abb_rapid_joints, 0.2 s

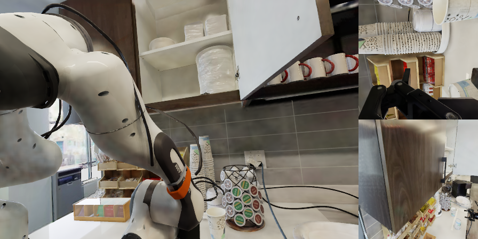R joints -95 48 54 -144 104 138 85, 501 -100 167, 88 43 -20, -20 -4 -98, 87. Camera 7 -603 471, 71 69 8, 70 -71 -9
MoveAbsJ [-95.4,48.3,54.4,-143.7,104.0,137.8,85.4], vmax, fine, tool0;
g_MoveTo 87.3;

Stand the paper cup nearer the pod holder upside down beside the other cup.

MoveAbsJ [-86.3,48.3,48.5,-134.8,101.9,137.6,52.2], vmax, fine, tool0;
g_MoveTo 87.4;
